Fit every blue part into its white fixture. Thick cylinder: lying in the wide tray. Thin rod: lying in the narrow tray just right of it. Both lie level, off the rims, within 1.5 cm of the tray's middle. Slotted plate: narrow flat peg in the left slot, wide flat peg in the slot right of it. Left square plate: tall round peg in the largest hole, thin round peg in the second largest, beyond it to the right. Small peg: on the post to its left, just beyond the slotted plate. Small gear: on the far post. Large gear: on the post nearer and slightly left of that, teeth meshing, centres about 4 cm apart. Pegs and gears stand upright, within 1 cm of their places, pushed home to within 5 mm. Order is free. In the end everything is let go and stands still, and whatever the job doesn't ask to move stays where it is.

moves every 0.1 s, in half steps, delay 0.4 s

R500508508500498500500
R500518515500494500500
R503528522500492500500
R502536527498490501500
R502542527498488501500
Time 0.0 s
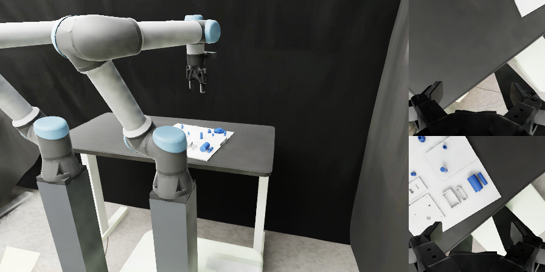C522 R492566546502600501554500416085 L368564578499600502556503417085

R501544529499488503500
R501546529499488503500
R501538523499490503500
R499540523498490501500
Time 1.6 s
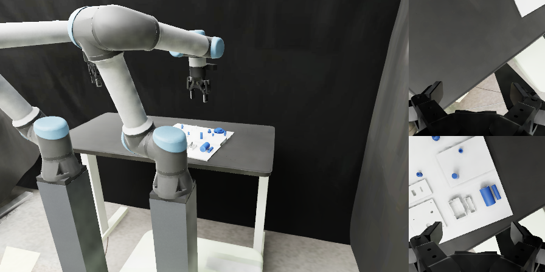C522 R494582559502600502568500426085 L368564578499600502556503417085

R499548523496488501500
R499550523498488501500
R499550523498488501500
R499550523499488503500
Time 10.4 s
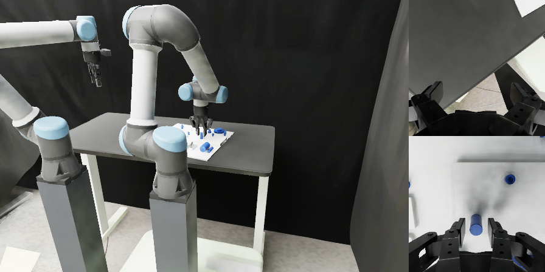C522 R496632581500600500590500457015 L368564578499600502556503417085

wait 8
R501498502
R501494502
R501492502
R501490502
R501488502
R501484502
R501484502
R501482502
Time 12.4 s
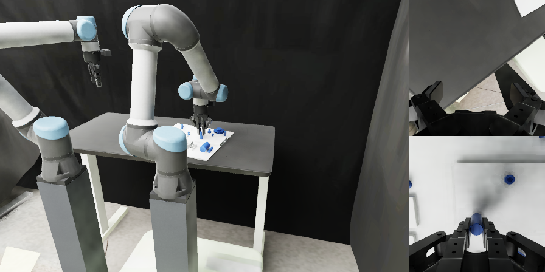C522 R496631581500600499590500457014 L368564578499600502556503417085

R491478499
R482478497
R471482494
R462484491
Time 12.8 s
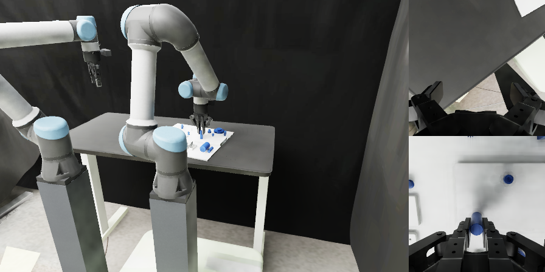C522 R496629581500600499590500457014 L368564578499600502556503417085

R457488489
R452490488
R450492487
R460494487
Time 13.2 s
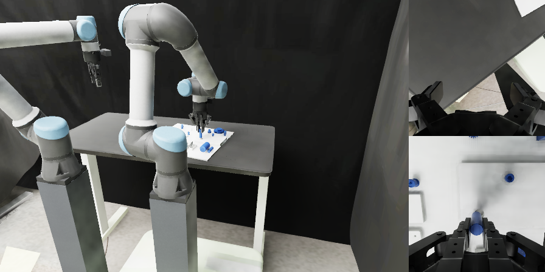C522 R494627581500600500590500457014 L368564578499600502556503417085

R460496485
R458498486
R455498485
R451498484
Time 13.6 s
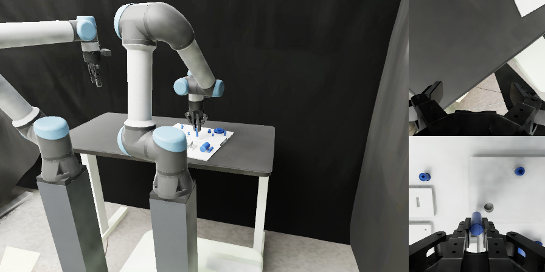C522 R488625581500600500590500457014 L368564578499600502556503417085

R449498485
R448498483
R448498483
R448498483
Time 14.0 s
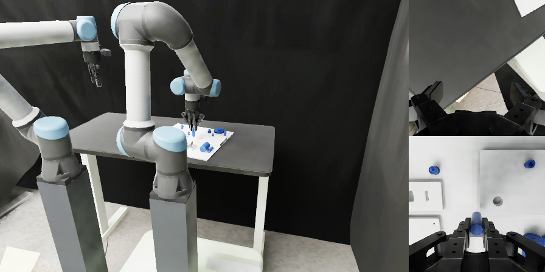C522 R484625580500600500590500457014 L368564578499600502556503417085

R448500483
R448500483
R448500483
R448500483
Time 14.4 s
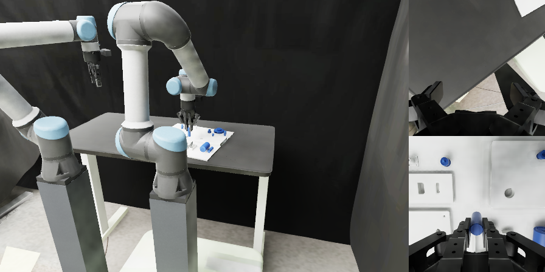C522 R478624579500600500590500457014 L368564578499600502556503417085

R448500483
R447502485
R447502483
R449502485
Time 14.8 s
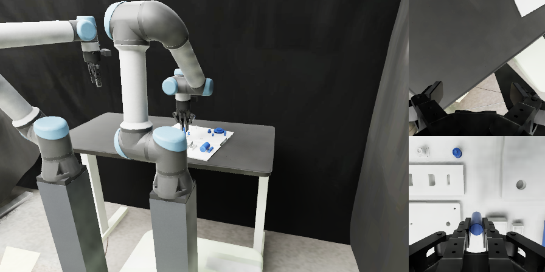C522 R472624578500600500590500457014 L368564578499600502556503417085

R448502483
R448502483
R448504483
R451504484
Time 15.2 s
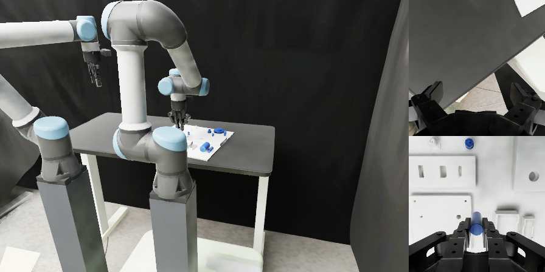C522 R466624577500600500590500457014 L368564578499600502556503417085

R453504483
R455504485
R458504486
R469504487
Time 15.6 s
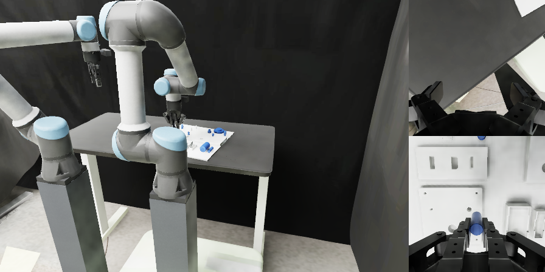C522 R460624576500600500590500457014 L368564578499600502556503417085

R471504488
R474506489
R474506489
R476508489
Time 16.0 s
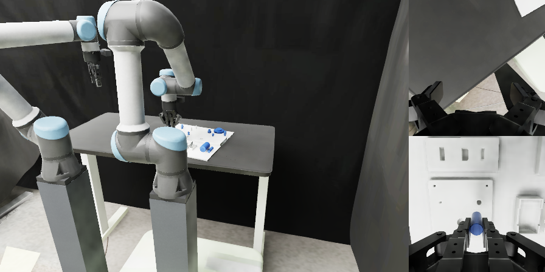C522 R455624575500600500590500457014 L368564578499600502556503417085

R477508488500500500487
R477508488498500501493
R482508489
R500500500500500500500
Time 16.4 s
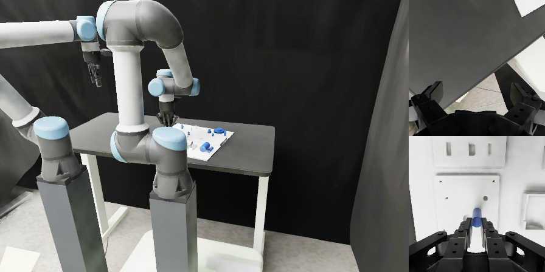C522 R452624574500600500590500457004 L368564578499600502556503417085

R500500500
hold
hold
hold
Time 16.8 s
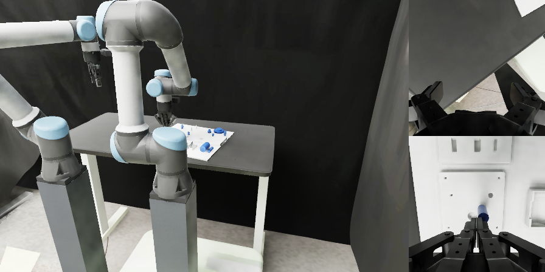C522 R450624574500600501590500457001 L368564578499600502556503417085

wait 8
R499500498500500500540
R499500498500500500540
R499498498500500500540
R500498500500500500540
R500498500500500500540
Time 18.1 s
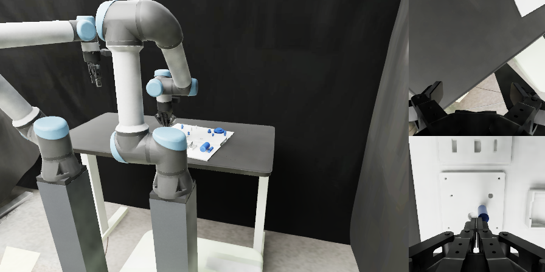C522 R451624574500600501590500457001 L368564578499600502556503417085

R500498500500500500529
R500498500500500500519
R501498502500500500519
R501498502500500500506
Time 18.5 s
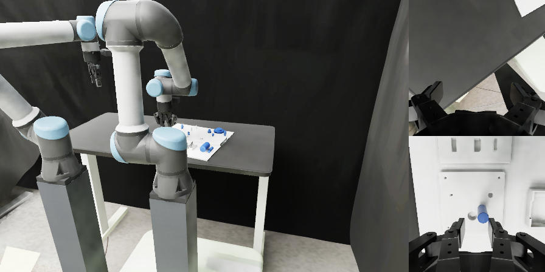C522 R451624574500600500590500457041 L368564578499600502556503417085

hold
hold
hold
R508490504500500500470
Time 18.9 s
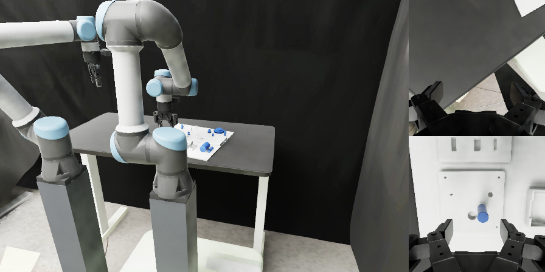C522 R451624574500600500590500457060 L368564578499600502556503417085

R517482507500500500470
R519482507498500501470
R519482507
R514490504498500501485
R509496503
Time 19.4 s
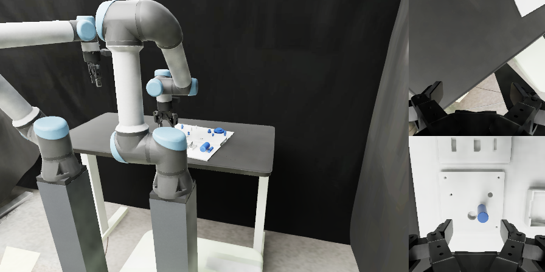C522 R451623574500600500590500457052 L368564578499600502556503417085

R505502503
hold
hold
hold
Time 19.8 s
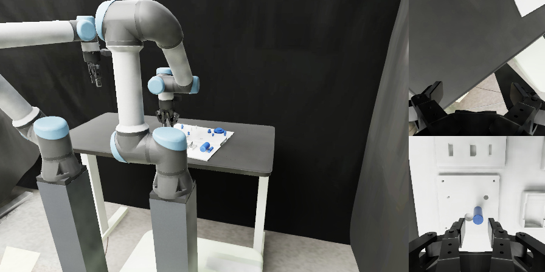C522 R453622575500600499590500457030 L368564578499600502556503417085

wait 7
R499506498
R499512498
R499518498
R499520496
R499520496
R499520496
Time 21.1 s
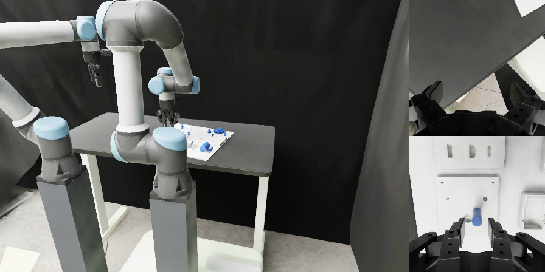C522 R454622575500600500590500457030 L368564578499600502556503417085

R498520494
R498518494
R498518494
R498516494
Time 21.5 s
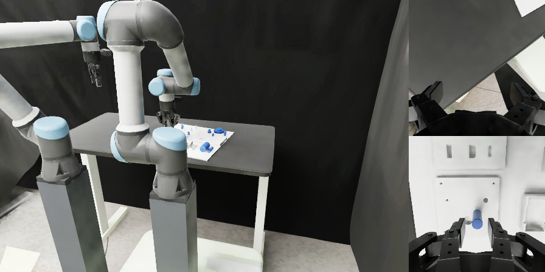C522 R454624575500600500590500457030 L368564578499600502556503417085

R499516496
R499514496
R499514496
R498512494
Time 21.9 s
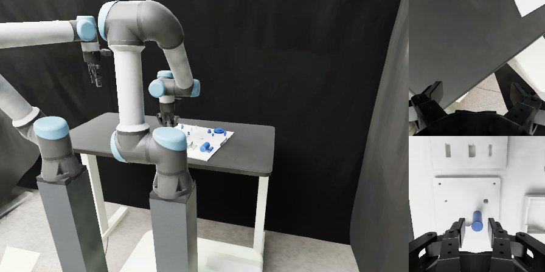C522 R454626575500600500590500457030 L368564578499600502556503417085

R498512494
R498510494
R498510494
R498510494
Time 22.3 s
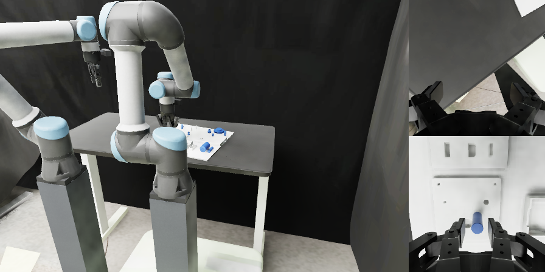C522 R454628576500600500590500457030 L368564578499600502556503417085

R498510494
R499510496
R499512496
R499512496
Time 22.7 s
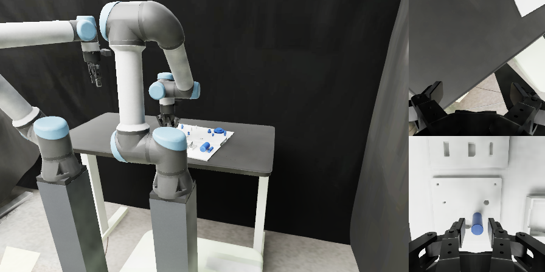C522 R454629575500600500590500457030 L368564578499600502556503417085

R498508494
R498506494
R498504494
R498504494
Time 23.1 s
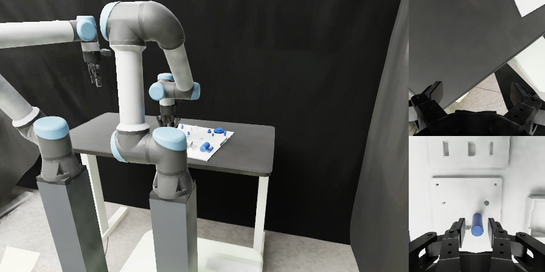C522 R454629576500600500590500457030 L368564578499600502556503417085

R498502494500500500470
R499502496500500500470
R499502496500500500470
hold
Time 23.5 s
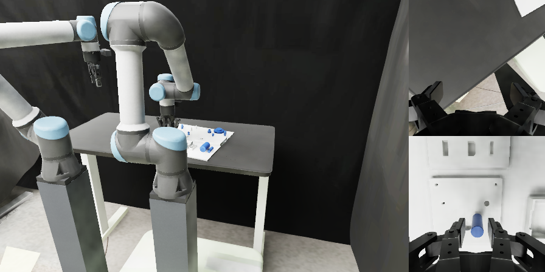C522 R454630575500600500590500457030 L368564578499600502556503417085

R500500500500500500485
R500500500500500500486
R500500500500500500486
R500500500500500500486
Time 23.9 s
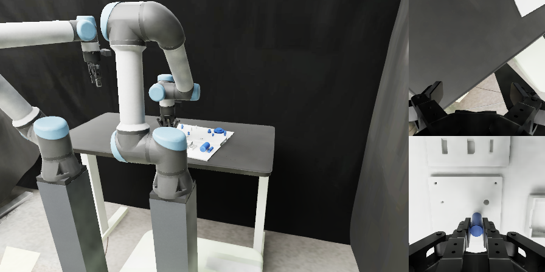C522 R453630575500600500590500457014 L368564578499600502556503417085

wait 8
R500492500
R497484499
R493480498
R489476497
R485478498
R481480500
R482482502
R482484502
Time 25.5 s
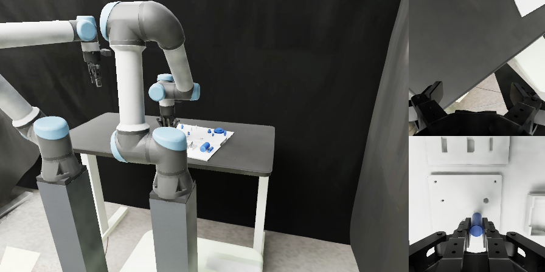C522 R453629574500600499590500457014 L368564578499600502556503417085

R484486503
R487488504
R489490504
R489490504
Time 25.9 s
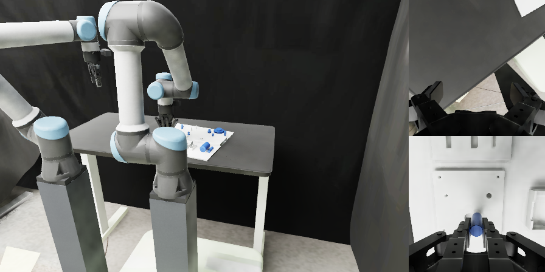C522 R451628573500600499590500457014 L368564578499600502556503417085

R489492504
R490492503
R493494504
R495496504
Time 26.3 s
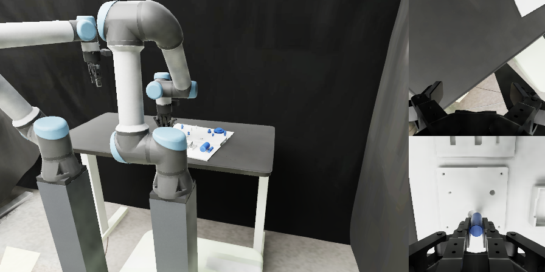C522 R449628573500600499590500457014 L368564578499600502556503417085

R497498505
R497500505
R499502504
R499506503
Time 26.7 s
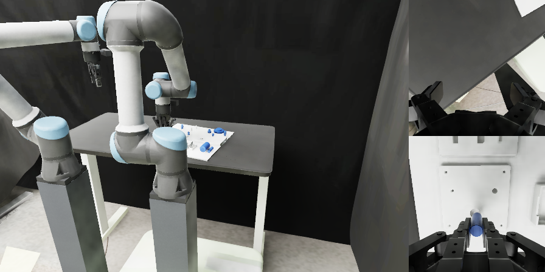C522 R448627573500600499590500457014 L368564578499600502556503417085

R499506503
R499508503
R499508503
R498508501
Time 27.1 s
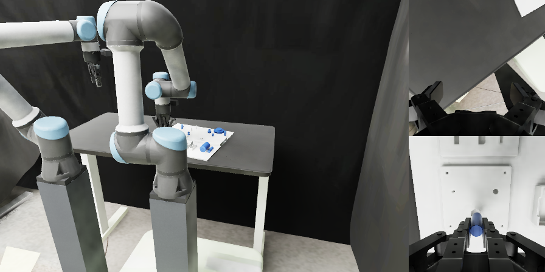C522 R448628573500600500590500457014 L368564578499600502556503417085

R498508501
R498506501
hold
hold
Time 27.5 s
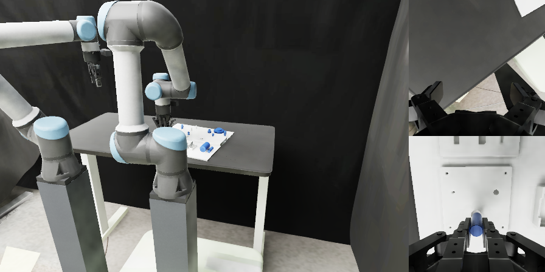C522 R448628573500600500590500457014 L368564578499600502556503417085

hold
hold
hold
R501500502
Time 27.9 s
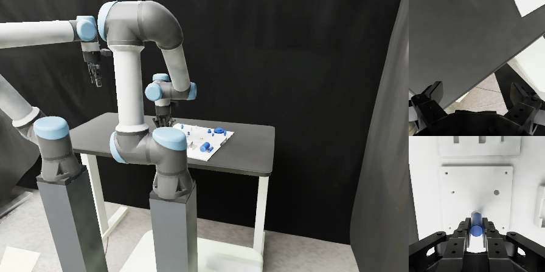C522 R448629573500600500590500457014 L368564578499600502556503417085

R501502502
R501504502
hold
R501504502
R500506500
R502506499
R501506497
R501506497
R501506497
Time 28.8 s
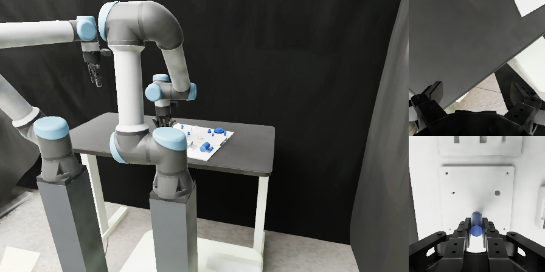C522 R448630574500600500590500457014 L368564578499600502556503417085

R501504497
hold
hold
hold
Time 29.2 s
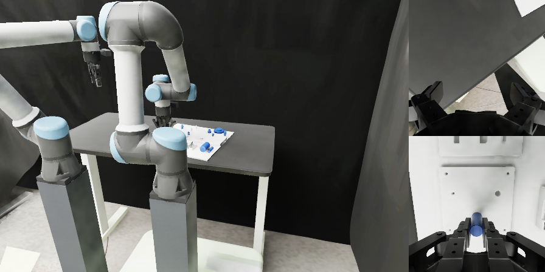C522 R448631574500600500590500457014 L368564578499600502556503417085

R500502500
R501504502
R501506502
R501508502
R500508500
R500506500
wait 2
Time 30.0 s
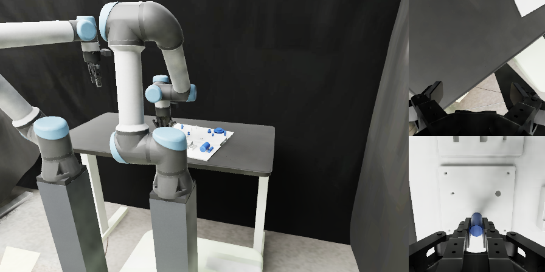C522 R448632574500600500590500457014 L368564578499600502556503417085

hold
hold
hold
R500500500500500500514
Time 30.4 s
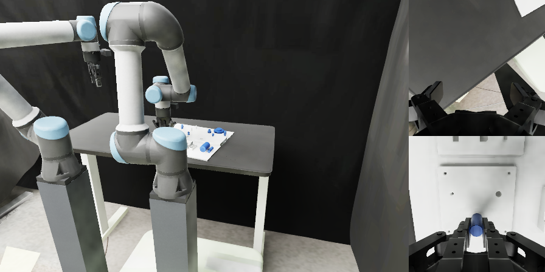C522 R448632574500600500590500457014 L368564578499600502556503417085

R500500500500500500512
R500500500500500500512
R500500500500500500512
R500500500500500500505
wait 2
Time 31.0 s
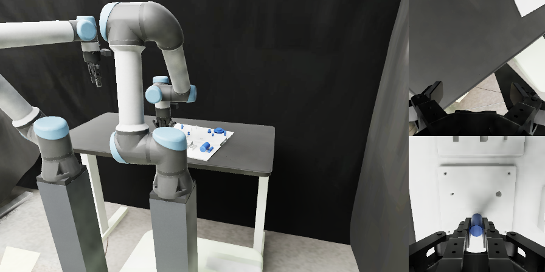C522 R448632574500600500590500457020 L368564578499600502556503417085

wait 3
R500488500
R500476500
R500476500
R501466502
R501460504
R507464502
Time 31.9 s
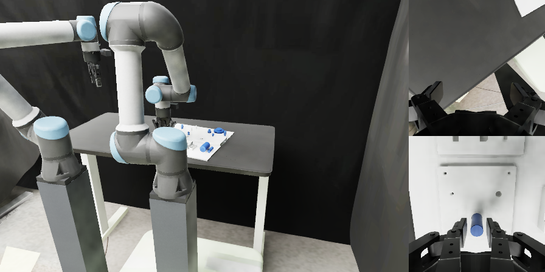C522 R448632573500600499590500457026 L368564578499600502556503417085

R513468500
R524474497
R534478494
R539482490
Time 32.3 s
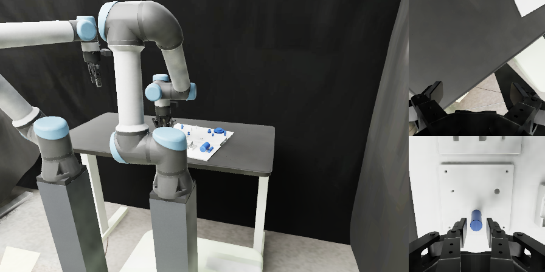C522 R448629573500600499590500457026 L368564578499600502556503417085

R540486487
R541488485502500499521
R543492484500500500521
R545492484500500500521
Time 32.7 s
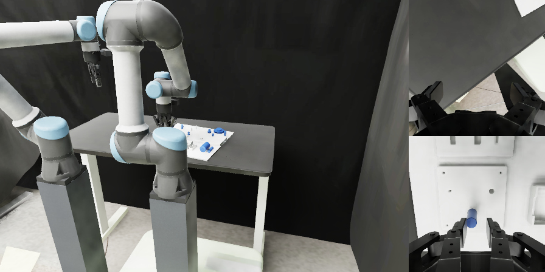C522 R451626572500600499591500457026 L368564578499600502556503417085

R547494483500500500521
R546494481500500500507
R546496481
R546496481
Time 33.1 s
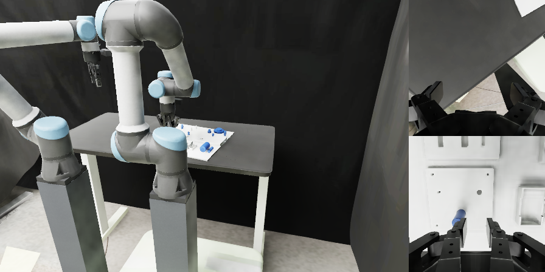C522 R457625570500600499591500458043 L368564578499600502556503417085

R546496481
R537496484
R537496484
R537496484
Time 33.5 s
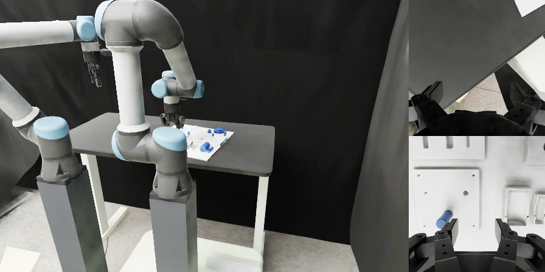C522 R462625568500600499591500458047 L368564578499600502556503417085

R541498483
R543498482
R545498484
R547498483502498499500
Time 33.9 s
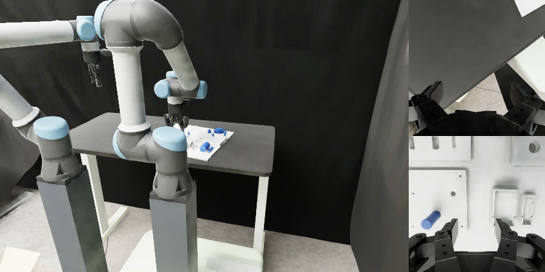C522 R466625566500600499591500458047 L368564578499600502556503417085

R547498483
R549498482
R538498486
R538498486
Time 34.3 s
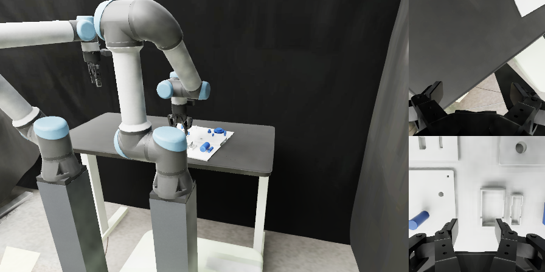C522 R471625564500600499591500458047 L368564578499600502556503417085

R538498486
R541500485
R545500484
R545500482
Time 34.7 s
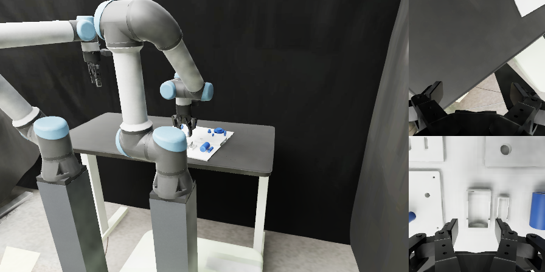C522 R477625562500600499591500458047 L368564578499600502556503417085

R546500481
R546500481
R547500483
R536500487
